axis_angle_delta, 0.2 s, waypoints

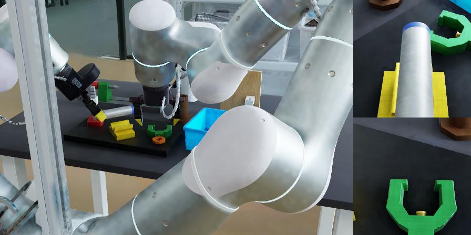R 463 -31 95, 47 15 -87, 29 -96 0, 83. L 456 142 96, 39 -43 -81, -74 -68 0, 26. Camera -563 -394 560, 88 27 -39, 29 -96 -1

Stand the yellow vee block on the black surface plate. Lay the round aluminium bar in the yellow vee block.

right position: 0.0 0.1 0.0; rotation: -0.90 0.37 -0.22 0.2; gripper: 8.5
left position: 0.7 -0.6 -1.6; rotation: 0.82 0.24 -0.52 0.4; gripper: 0.0
